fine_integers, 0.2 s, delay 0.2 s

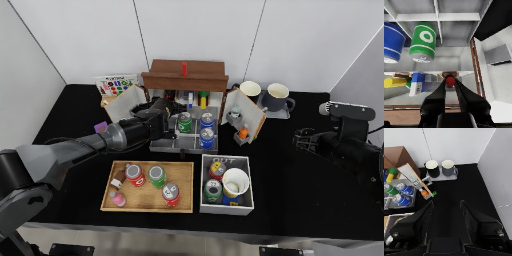R 283 -340 235, 72 -7 -69, -12 -99 -2, 61. L 467 43 147, 83 -3 -56, 3 100 0, 18. Camera 21 -49 638, 57 1 -82, 2 -100 0
28273,-33981,23496,28565,-1801,12261,6121,46689,4347,14700,337,21609,-174,1770

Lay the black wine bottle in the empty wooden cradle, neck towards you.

28274,-33962,23469,28569,-1782,12254,6086,46709,4409,14839,337,21609,-174,1719
